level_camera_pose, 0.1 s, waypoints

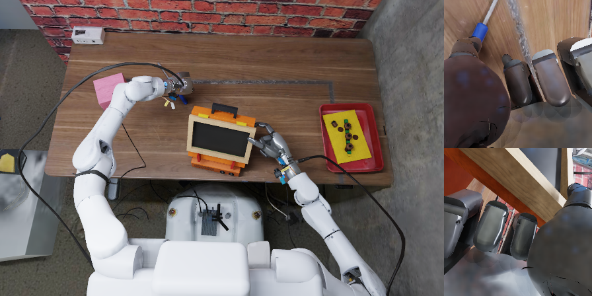R 120 1087 418, -94 -14 31, -21 -48 -85, 65, tips -28 -119 250, -26 -198 252, -3 -137 150, 18 -140 143, 34 -152 127. L -166 1235 675, -26 89 38, 83 -1 56, 35, tips -47 144 238, -46 187 238, -19 146 142, 0 150 132, 19 159 122. Camera 1306, 1 95 32, 100 -1 0
R530772354406486531479452415065t500500500i500500500m500500500r500500500l500500500 L459809419474589538583499556035t500500500i500500500m500500500r500500500l500500500

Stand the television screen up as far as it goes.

R528770347406483529478466409066 L459809419474589538583500557034t499499500
